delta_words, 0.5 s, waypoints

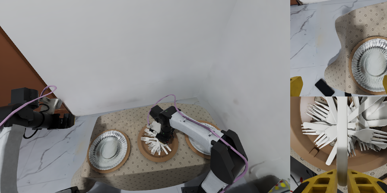R 98 686 306, 1 100 -1, 56 0 83, 10. L -403 492 305, -4 88 46, 100 1 8, 94. Camera 795, -1 73 69, 100 2 0

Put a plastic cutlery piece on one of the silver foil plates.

R left 184 down 15 near 29 tipnear 2 cw 31 tipleft 14 close 4 L right 0
